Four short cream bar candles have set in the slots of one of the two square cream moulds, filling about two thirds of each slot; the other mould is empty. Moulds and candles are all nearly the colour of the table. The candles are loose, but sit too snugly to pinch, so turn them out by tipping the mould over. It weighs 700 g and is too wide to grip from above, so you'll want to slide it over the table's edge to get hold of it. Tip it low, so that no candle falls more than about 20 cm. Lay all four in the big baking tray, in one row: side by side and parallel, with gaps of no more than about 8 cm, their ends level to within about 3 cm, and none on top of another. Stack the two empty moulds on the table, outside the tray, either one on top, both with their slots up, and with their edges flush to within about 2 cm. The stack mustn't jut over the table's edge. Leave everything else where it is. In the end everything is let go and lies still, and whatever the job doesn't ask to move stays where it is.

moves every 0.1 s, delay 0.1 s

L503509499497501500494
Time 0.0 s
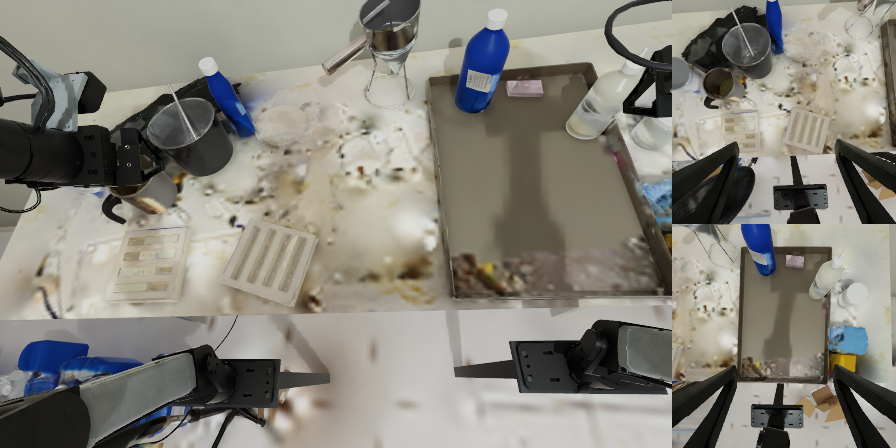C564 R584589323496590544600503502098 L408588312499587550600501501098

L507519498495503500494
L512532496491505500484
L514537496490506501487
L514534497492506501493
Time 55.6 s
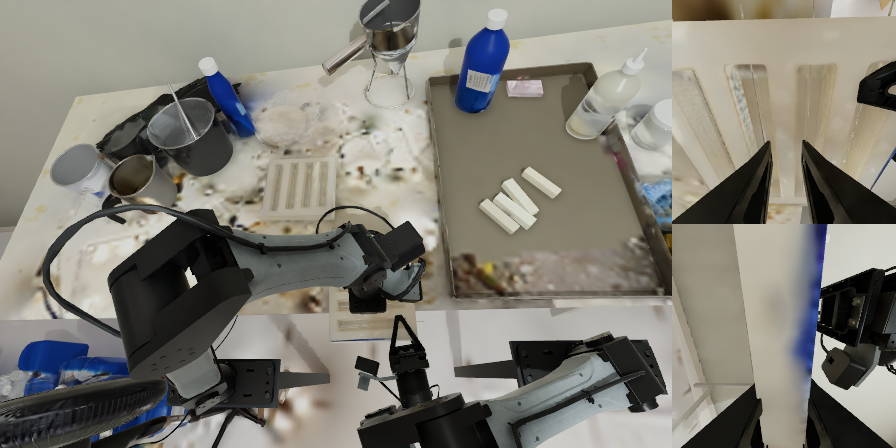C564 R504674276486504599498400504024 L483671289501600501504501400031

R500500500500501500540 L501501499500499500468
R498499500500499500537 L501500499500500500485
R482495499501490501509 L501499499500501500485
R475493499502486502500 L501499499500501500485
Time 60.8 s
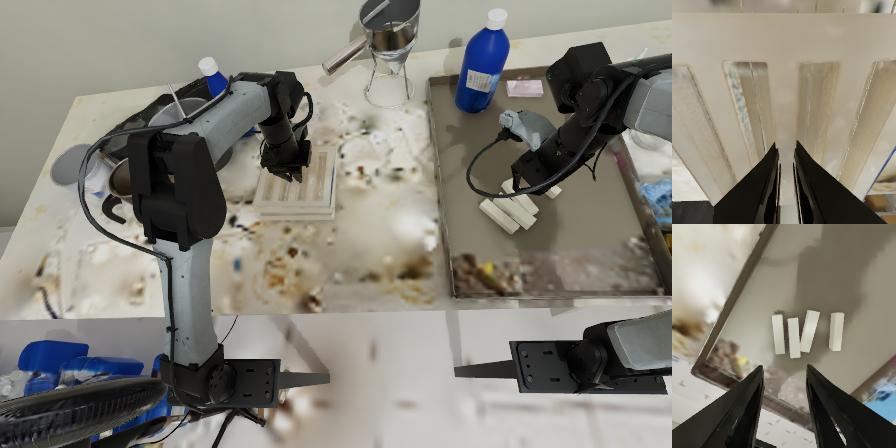C564 R565642332491599509583503555040 L448659350497600496600503496015

R521516528492508493494 L495486510505497499490
R518520520494506493494 L495486510505497499490
R516523517494506494500 L495486509505497499490
R516521518496506494500 L496486509504498499490
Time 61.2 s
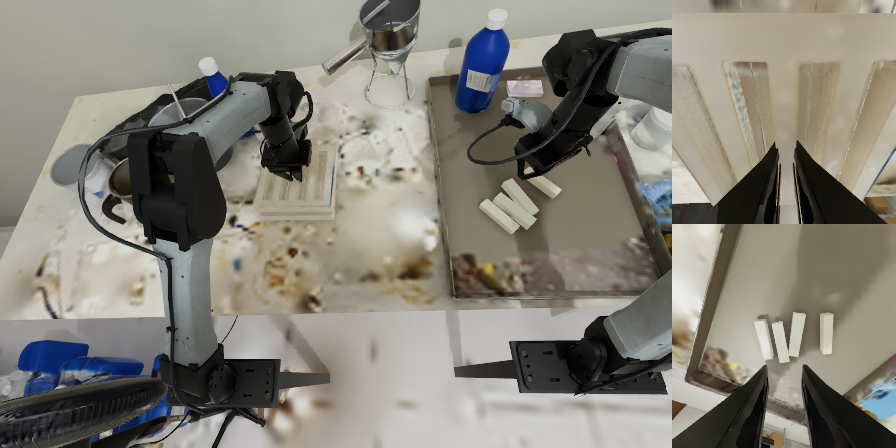C564 R569647338494600499587505549035 L447659350497600497600503497015

R514515518499505494500 L497486508504498499490
R510513516501503495500 L500487507504499499490
R508512513502502495500 L502488505504500499490
R507513513503501496500 L502489504503501499490
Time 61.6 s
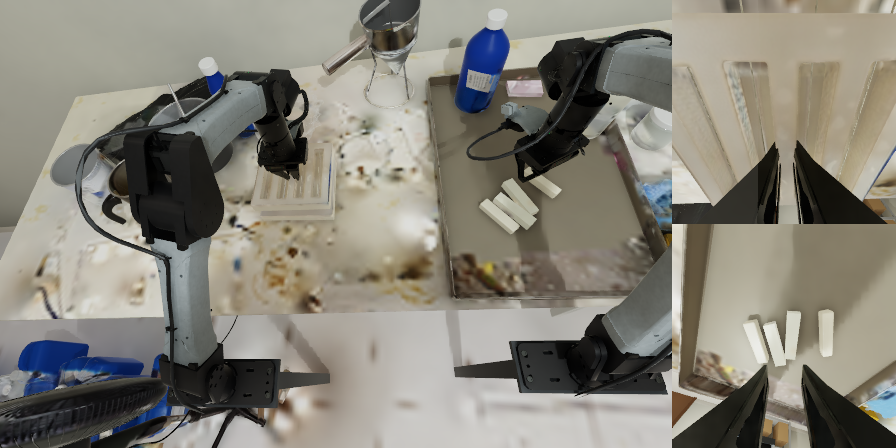C564 R571651339496600495588506546035 L446658351497600498600503499015

R507514513503501496500 L502489503503501499490
R507515512503501496500 L502490503503501499490
R506517510502501496500 L501491502
R506518508502501496500 L501493502
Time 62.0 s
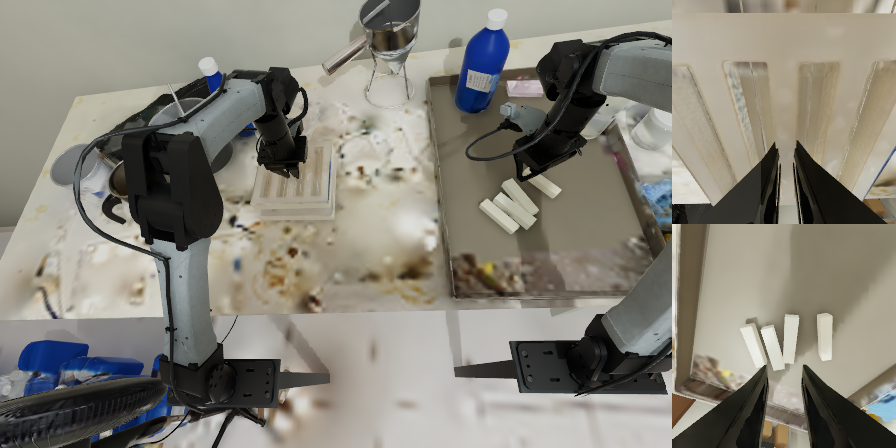C564 R571653341496600497589505546035 L446657352498600499600502499015

R506515507502501496500 L501497501
R506512507502501496500
R506510508502501496500 L501503499
R506510508502500496500 L501503500
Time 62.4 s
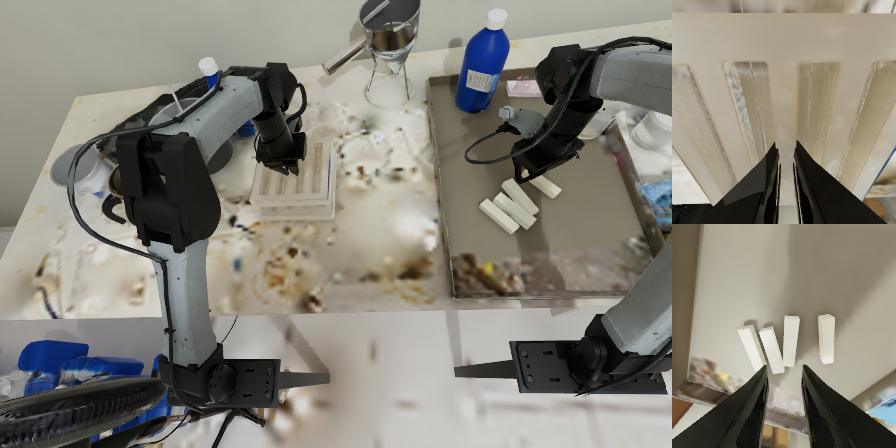C564 R571654341496600497589505546035 L446655352498600501600502499015

R506510507501500496500 L500502500
R505508506501500496500 L500503500
R504505504 L500502500
R502501502 L500502500
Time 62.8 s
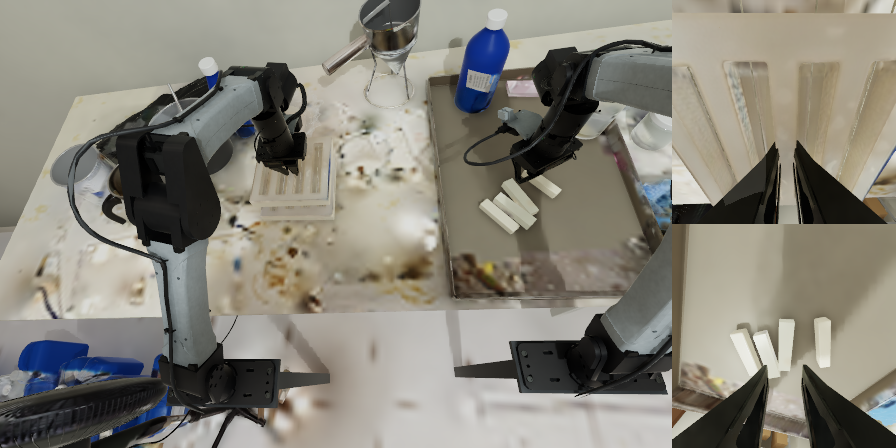C564 R572657342499600498589502546035 L446655352498600501600502499015

L500502500
L500502500
L500502500
L500502500
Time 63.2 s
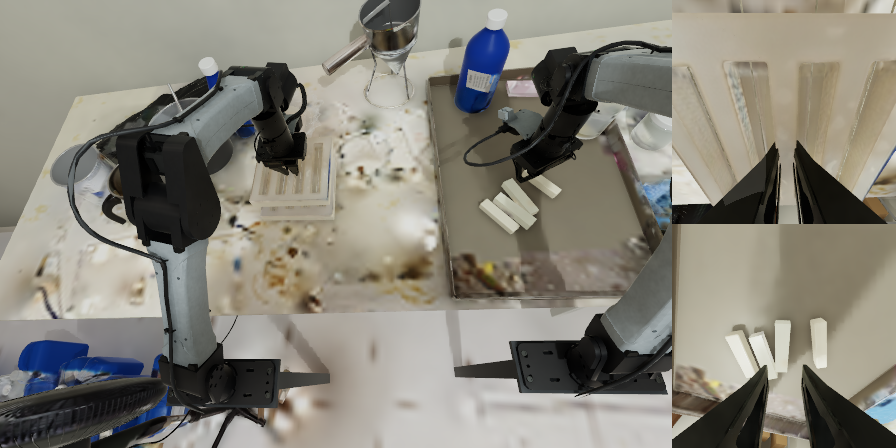C564 R573657343500600499589500546035 L446655352498600501600502499015

L500502500
R498509501500502501500 L500507500
R498519503 L500512499
R497526504500503501500 L500516499
R497528505500503501500 L500521497
R497524505 L499526495
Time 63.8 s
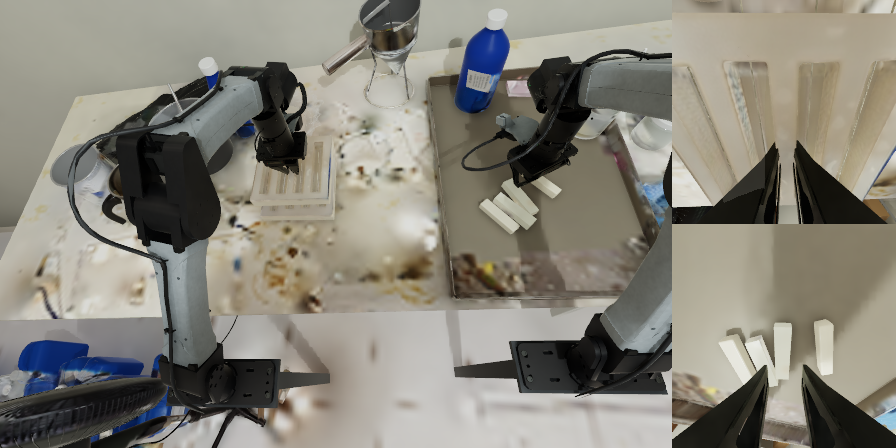C564 R572663342500600497590501543035 L447656354499600503600501499015

R497519506 L498529494497499501490
R497512506 L498525494497499501490
R498511505 L498525494497499501490
R498511504 L498526494496499501490
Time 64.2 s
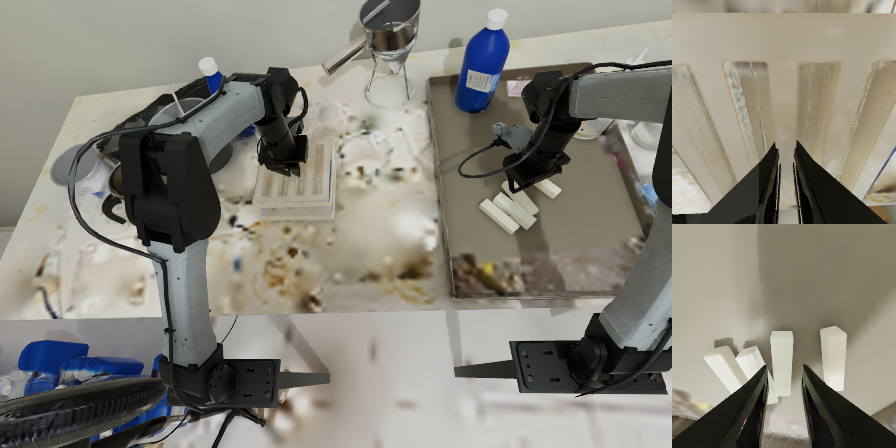C564 R572668343500600498591501542035 L447659354499600504600501499015

R498512502 L498527493496499501490
R497509502 L498526492495500501490
R497508502 L498525492495500501490
R498508503 L498523491495499501490
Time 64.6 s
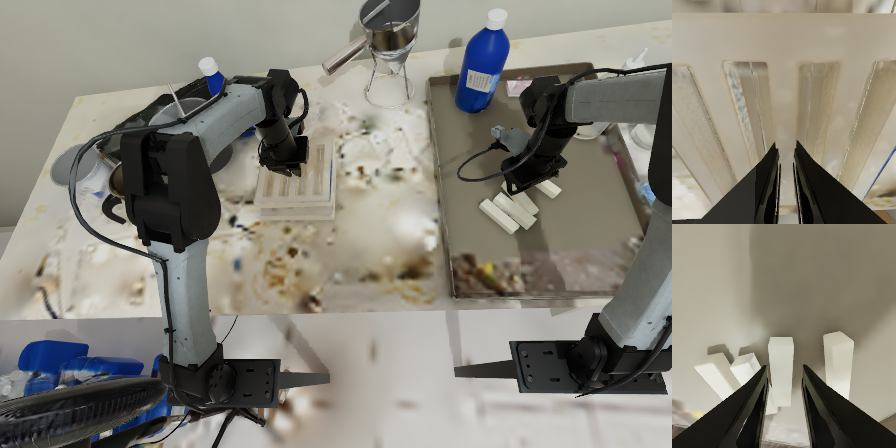C564 R572671343500600498591501542035 L447660354499600504600501499015

R498510502 L498522491495500501490
R497511501 L498522491495500501490
R497508500 L498521491495500501490
R497505501 L498519491495500501490
